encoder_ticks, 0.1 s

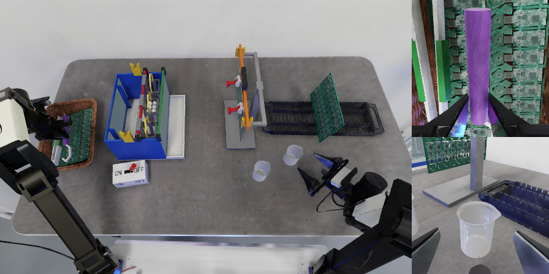R joints -29 105 21 58 -67 -26, 334 -303 76, 74 65 -18, 66 -75 1, 74. L joints 35 137 128 -79 11 27, 406 542 75, 11 -16 -98, 13 -98 18, 18. Camera -7 5 870, 47 4 -88, 4 -100 -2
1719,3239,2282,2707,1287,1752,74,2444,3606,3506,1150,2179,2350,18

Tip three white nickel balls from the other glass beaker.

1719,3239,2282,2707,1287,1752,74,2438,3654,3573,1091,2171,2344,0
